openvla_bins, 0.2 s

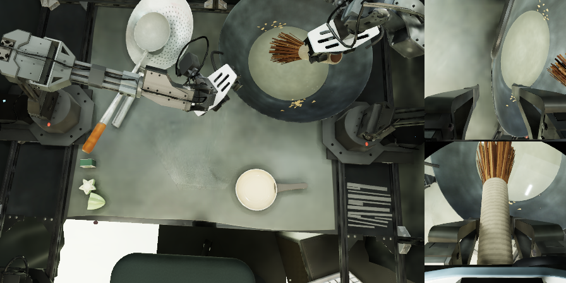R 246 -195 738, -16 11 98, 93 -32 18, 33. L 56 -137 887, 49 -21 84, 62 -60 -51, 42. Camera 1012, 1 -22 -98

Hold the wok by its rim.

130 111 137 111 136 131 0 129 128 128 128 128 128 199
